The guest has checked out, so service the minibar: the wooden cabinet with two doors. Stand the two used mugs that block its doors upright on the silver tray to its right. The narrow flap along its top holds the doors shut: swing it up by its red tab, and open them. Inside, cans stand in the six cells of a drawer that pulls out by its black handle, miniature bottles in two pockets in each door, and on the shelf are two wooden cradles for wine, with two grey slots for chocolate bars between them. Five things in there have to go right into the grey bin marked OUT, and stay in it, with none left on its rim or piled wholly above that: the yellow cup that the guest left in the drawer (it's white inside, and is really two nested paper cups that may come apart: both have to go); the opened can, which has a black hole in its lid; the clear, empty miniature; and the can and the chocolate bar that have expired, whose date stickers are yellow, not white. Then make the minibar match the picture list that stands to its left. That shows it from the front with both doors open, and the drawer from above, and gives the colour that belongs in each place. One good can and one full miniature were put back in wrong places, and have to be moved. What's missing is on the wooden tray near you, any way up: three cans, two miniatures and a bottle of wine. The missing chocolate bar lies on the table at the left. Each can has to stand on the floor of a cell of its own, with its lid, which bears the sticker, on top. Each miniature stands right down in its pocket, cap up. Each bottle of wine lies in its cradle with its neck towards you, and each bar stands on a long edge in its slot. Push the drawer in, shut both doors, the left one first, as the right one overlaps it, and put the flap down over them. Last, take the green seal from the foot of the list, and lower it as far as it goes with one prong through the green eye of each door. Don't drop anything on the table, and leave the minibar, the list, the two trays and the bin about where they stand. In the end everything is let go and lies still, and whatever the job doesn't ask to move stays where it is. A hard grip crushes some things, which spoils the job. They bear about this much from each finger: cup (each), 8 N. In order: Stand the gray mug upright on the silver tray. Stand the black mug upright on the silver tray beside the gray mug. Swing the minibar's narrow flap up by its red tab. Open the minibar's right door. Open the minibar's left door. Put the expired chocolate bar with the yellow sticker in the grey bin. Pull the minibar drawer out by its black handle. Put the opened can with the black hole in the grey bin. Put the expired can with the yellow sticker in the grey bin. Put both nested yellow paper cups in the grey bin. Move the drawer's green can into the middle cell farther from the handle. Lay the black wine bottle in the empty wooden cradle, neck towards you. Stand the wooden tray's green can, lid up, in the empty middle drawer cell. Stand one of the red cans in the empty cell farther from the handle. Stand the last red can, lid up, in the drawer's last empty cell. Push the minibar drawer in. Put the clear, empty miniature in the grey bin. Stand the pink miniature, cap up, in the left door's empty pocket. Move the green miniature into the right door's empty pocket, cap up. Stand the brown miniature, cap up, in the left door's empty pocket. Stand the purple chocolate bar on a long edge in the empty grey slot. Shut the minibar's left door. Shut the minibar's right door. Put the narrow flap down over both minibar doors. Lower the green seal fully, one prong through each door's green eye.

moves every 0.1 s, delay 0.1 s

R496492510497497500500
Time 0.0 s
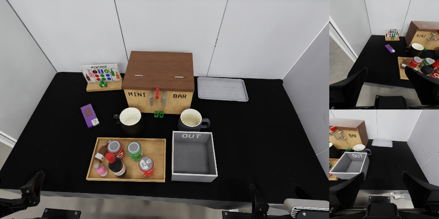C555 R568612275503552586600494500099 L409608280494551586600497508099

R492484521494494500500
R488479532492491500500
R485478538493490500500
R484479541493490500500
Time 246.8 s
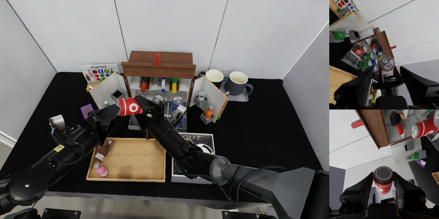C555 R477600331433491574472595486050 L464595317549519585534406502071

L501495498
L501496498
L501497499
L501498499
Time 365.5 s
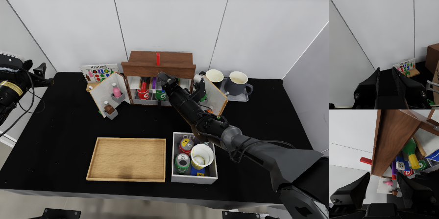C555 R499604359449509585530595508069 L400586360498519598595531496030

R540497501499507484500 L518522509498516499500
R543499501498507484500 L518524507497516498500
R542501501497507484500 L518524505497515498500
R542501498497507483500 L518527501495516497500
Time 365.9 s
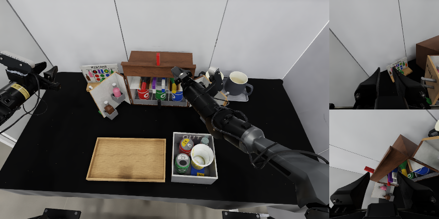C555 R513599359457515589546589507069 L406592364515520597593531479030

R542500496498506481500 L519529499494516496500
R539500495498505483500 L517528497494514496500
R540501493497505483500 L518529495493514495500
R540502490496504482500 L518530492492514495500
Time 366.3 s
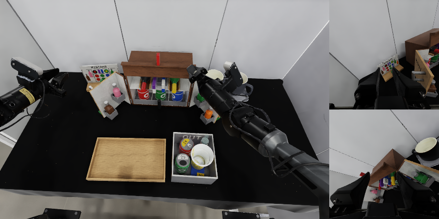C555 R527596358467523592561579503069 L411600365532524592589527462030

R535503490496503483500 L516528492492513495500
R536504487495503482500 L517528490491513494500
R538506485494503481500 L518527488490513493500
R532506486494502483500 L516522489492511494500
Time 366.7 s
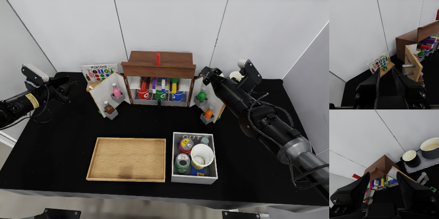C555 R539595355475531592575567498069 L416609363546530584583519448030

R532508483493501482500 L516519489493510494500
R533509479492501482500 L516516489493510493500
R528508481493501485500 L513513490494508494500
R528510478492500485500 L514512490494508494500
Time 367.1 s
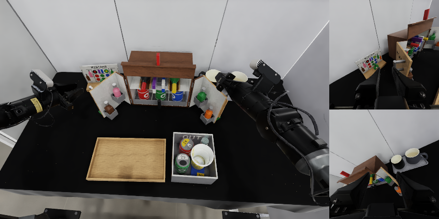C555 R550595349484540590586551493069 L421614360557532575577509437030

R530513475490500483500 L514510490494508493500
R526513477490500484500 L513509491495507494500
R525515474489500485500 L508505494496505496500
R527516471488499484500 L504502497498502498500
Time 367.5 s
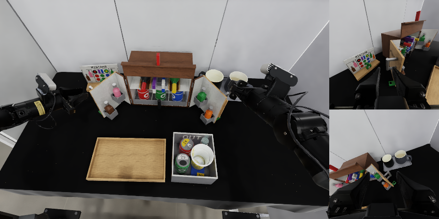C555 R559595342492549587593535489069 L424618357565532569572501431030

R524515473489499486500 L502501498
R521516472489498487500
R518516473489498489500
R516515474489498490500
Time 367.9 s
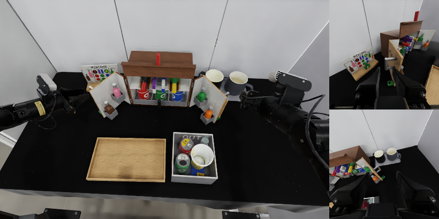C555 R568597333499557582597519488069 L425618357566533568572500430030

R513514478490498491500
R508513484492499495500
R506511487494499496500
R505511488494499496500
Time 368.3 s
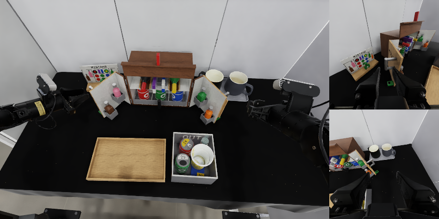C555 R572599327503563578599509488069 L425618357566532568572500430030

R504511488494499497500
R504511489494499497500
R504511489494499497500
R504510489495499497500
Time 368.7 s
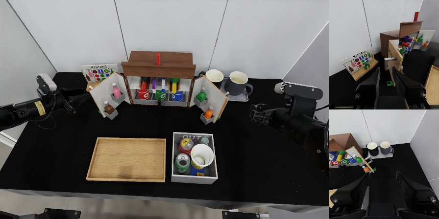C555 R573599324505565575599505489069 L425618357566532568572500430030

R504510490495499497500
R503510492495499498500
R502510495496500499500
R500509497497500500500
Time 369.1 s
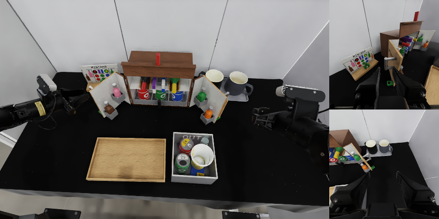C555 R574600322506567574599502489069 L425618356566533567572499430030

R500508497
R499508498
R499507498
R499506498
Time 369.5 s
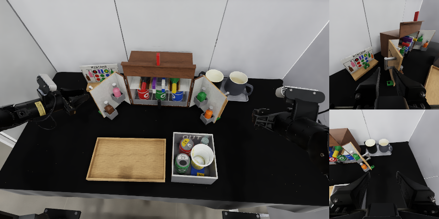C555 R575601321507568573599502489069 L425618356566533567572499430030

R499504499
R499503499
hold
hold
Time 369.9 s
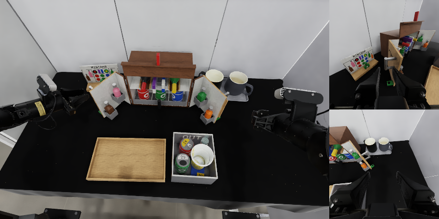C555 R575602321507569572599502489069 L425618356566533567572499430030

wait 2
L505502506
L509504510
L510505513
L506504514
L503503514
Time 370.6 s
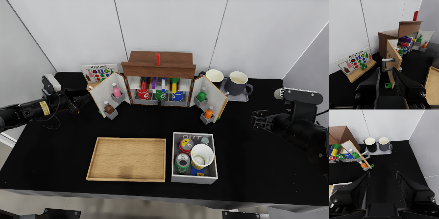C555 R575602321507569572599502489069 L428619357568532566571497429030

L502502513
L503503513
L503503513
L503502513
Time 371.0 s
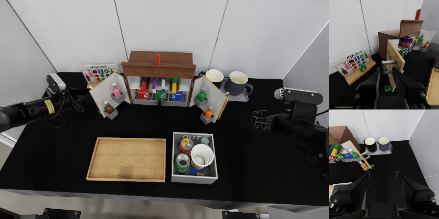C555 R575602321507569572599502489069 L431620360568532566571497429030

L502502512
L500501510
L498500508
L497500507502499502495
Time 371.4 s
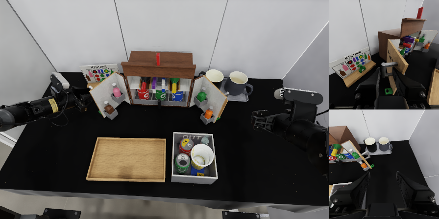C555 R575602321507569572599502489069 L432621361567532566571497430030

L497499507502499502495
L497499507502499502495
L498499506502499501495
L498499505501499501495
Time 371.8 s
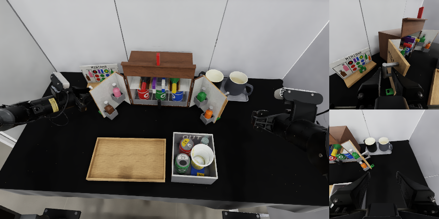C555 R575602321507569572599502489069 L432621362567532567571498430023

L499500503500499501495
L499500502500499501495
L500501500500500500495
L500500500500500500495
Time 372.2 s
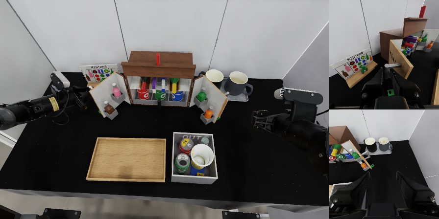C555 R575602321507569572599502489069 L431621363566532568572499430015

L500500499500500500495
L500500499500500500495
L500500499500500500495
L500500500500500500495
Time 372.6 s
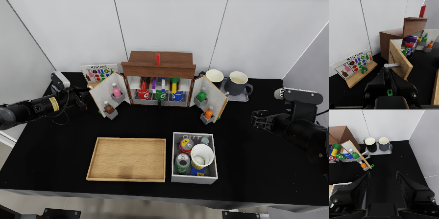C555 R575602321507569572599502489069 L432621363566533568572499430010

L500500500500500500495
L500500500500500500495
L500500500500500500507
hold
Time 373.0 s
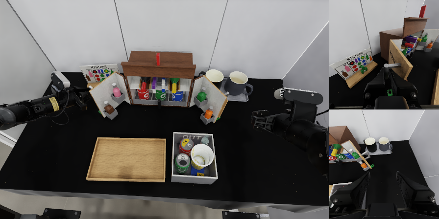C555 R575602321507569572599502489069 L432621363566533568572499430010

hold
hold
L505500488500498500500
L511499476500496499500
L519500466500495499500
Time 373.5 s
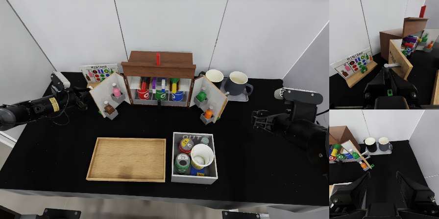C555 R575602321507569572599502489069 L432621362565532569573499432010

L525500462500495500500
L523500468501497500500
L529500471501497500500
L534499471501497499500
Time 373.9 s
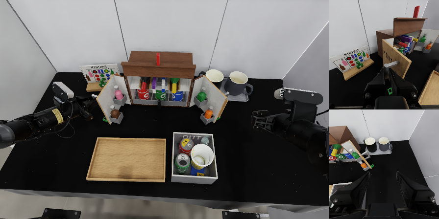C555 R575602321507569572599502489069 L437621352559533574578499437010

L533499474
L538499477501499499500
L542499479501498499500
L533499484
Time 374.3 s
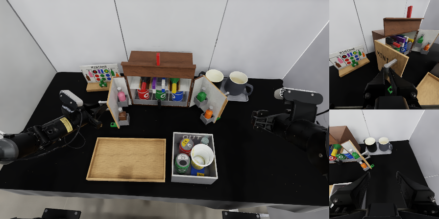C555 R575602321507569572599502489069 L446621345555533577582499442010

L531498489501498500500
L530498492501498500500
L535499493501497500500
L534499496500496500500
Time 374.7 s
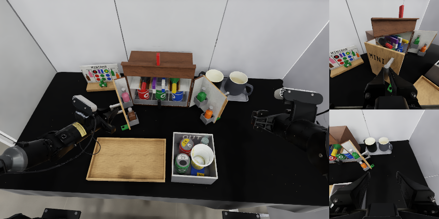C555 R575602321507569572599502489069 L457621341552533579584499445010

L537499499501496500500
L539498502501496501500
L542498508501496501500
L543498512501495501500
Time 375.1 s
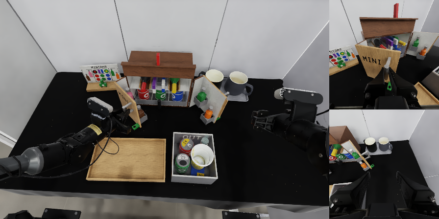C555 R575602321507569572599502489069 L468622341547533582587498450010

L533498511501496501500
L529498514502496501500
L526497515502497501500
L525497516502497501500
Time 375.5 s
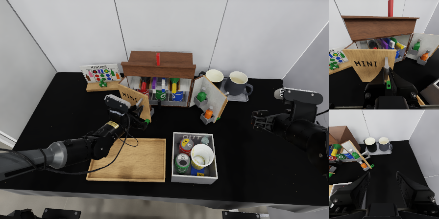C555 R575602321507569572599502489069 L479622344543533584589497455010

L518497512
L515497511
L513497510502499501500
L512497510
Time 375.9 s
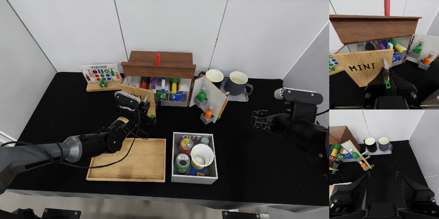C555 R575602321507569572599502489069 L484622348540534585591498458009

L509498507
L508497507502499501500
L508497507
L509497508
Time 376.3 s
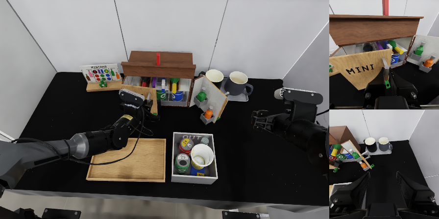C555 R575602321507569572599502489069 L487622351539534586591498460009

L509498508502499501500
L508497506
L505498504
L504498502
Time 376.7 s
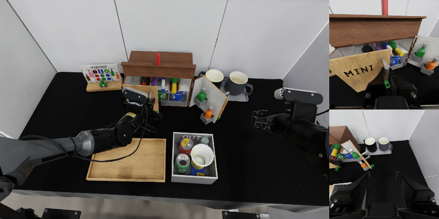C555 R575602321507569572599502489069 L488622353537534586592498461009

L503498501
L503498501
L503497501
L503498500502501501514
L502498500502501501514
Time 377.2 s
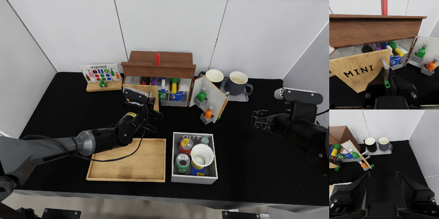C555 R575602321507569572599502489069 L489622353537533587592498461012

L501498500501501500508
L500497501
L499497501
L498498501
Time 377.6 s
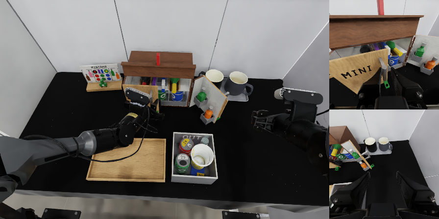C555 R575602321507569572599502489069 L490622353538533586591500460022

L498498501
L498498501
L498499501
hold
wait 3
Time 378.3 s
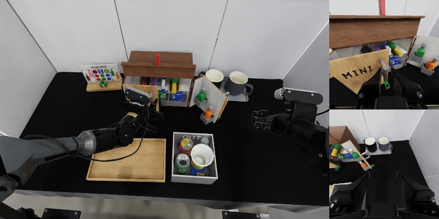C555 R575602321507569572599502489069 L489622353538533587592499460022

hold
R511498510503503496500 L495494487
R522496520506505493500 L489490474
R530492530510506490492 L485484470498503499500
R534490535513506488492 L484481473496506497500
R532491533512506488494 L486481479495507497500
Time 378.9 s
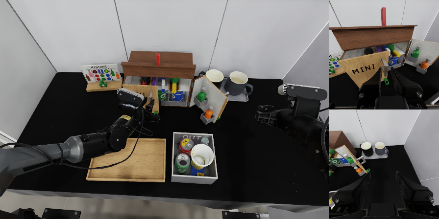C555 R581600326515563576599496485064 L486615347540531586591497459022

R528492532512503488490 L481482486494508497500
R524489532513501488491 L475483491494507497500
R522489533513499488500 L472483495493506497500
R516491532513496490492 L468487494492504499500
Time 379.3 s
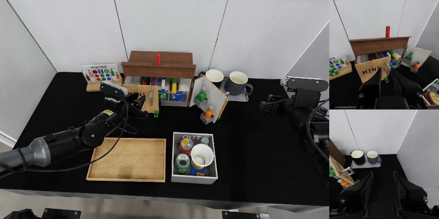C555 R590598336525551582597484480053 L479605344547531582588490453022

R510493531512494491492 L465491492491502501500
R507495530512492491500 L463492492491501502500
R504496522509494493500 L474496493493501502500
R500499520507492493492 L473500492492500504500
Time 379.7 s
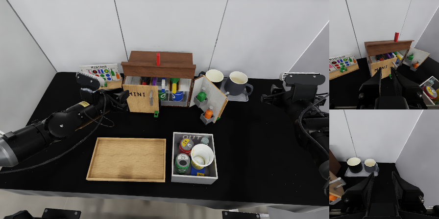C555 R593597346524538589596478484045 L466600343548536580587486454022

R495501520507490494493 L469501490491498505500
R493503523507488494500 L462501489490496506500
R494503517506490497500 L471501492493496505500
R490505514504489499493 L470504491492495505500
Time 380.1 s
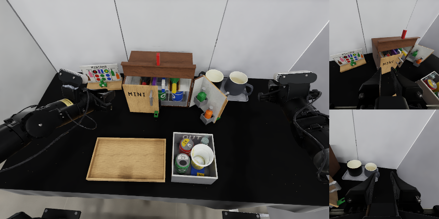C555 R592598353517531594596472492039 L455599341544544578590487457022

R487508512504487500493 L467505489491493505500
R484511513504485500500 L460506487490491506500
R487509510503488500500 L470505490492494505500
R486510507502488501494 L470506489492493505500
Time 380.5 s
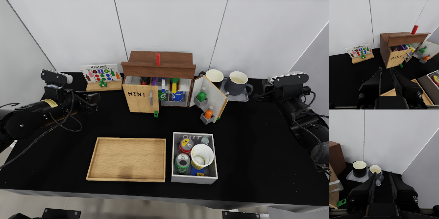C555 R588600357504527596596471504032 L444599338534553578593489466022

R484512506501487502494 L467506486491492505500
R481515505501485503500 L461507484490490506500
R485512504500489503500 L471505488492492505500
R484512501500488504500 L472506486492491504500
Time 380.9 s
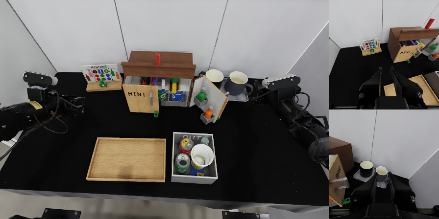C555 R583604359491525596595472517027 L432600335523561576597493476022

R482514499499487505500 L468506484492490505500
R480517498499485505500 L464506481491489505500
R477520495498483507500 L465506481491489505500
R475521492497482508500 L469505481492489504500
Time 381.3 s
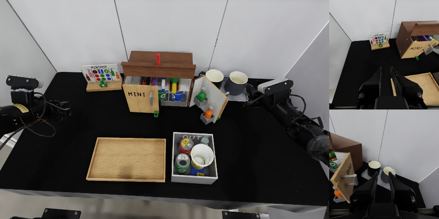C555 R576609359476525594592476530027 L421601330511567573599497487022

R475520489496482509500 L480504487494493503500
R477518487496483508500 L491503493496496501500
R485512491497489506500 L498502497
R488510491497491506500 L500502498
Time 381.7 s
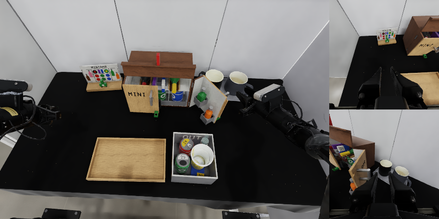C555 R568615356457526586587485548027 L415602327503571571600500495022

R490509491497492506500 L500502499
R490509491497492506500 L501502499
R492507492497494504500
R494506493498495504500
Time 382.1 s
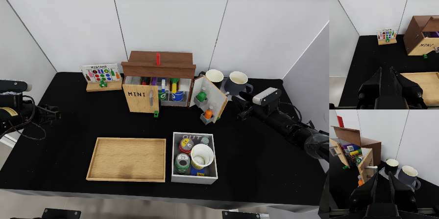C555 R564617354448526582583491556027 L415602327503571570600500496022

R495505493498495504500
R495506493498495504500
R495506493497495504500
R494506493497495505500
